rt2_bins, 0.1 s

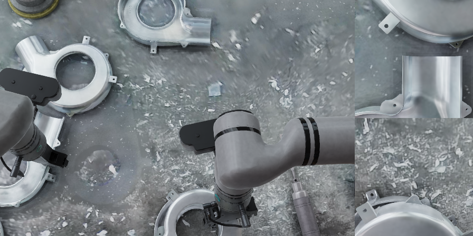R 194 -56 52, -18 -2 -98, 3 -100 1, 56. L 376 250 20, 1 1 -100, -45 -89 -1, 5. Camera 124 55 948, 29 -6 -95, -22 -98 0

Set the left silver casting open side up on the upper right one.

0 128 128 128 128 128 128 32 129 129 129 129 127 127 255
